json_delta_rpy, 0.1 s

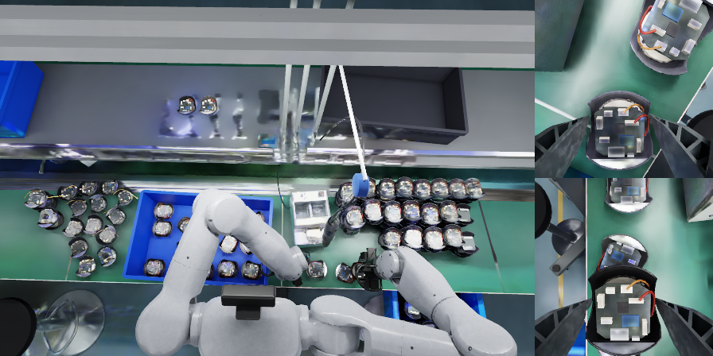R 155 -367 76, 0 21 -98, 100 0 0, 64. L 161 -111 22, 3 -5 -100, -88 -47 0, 64. Camera 71 -45 1254, 35 2 -94, 2 -100 -1

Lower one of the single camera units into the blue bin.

{"right": {"grip": 0.61}, "left": {"position": {"x": 3.5, "y": 0.5, "z": 24.0}, "rotation": {"roll": 0.0, "pitch": 0.2, "yaw": -1.8}, "grip": 0.60}}
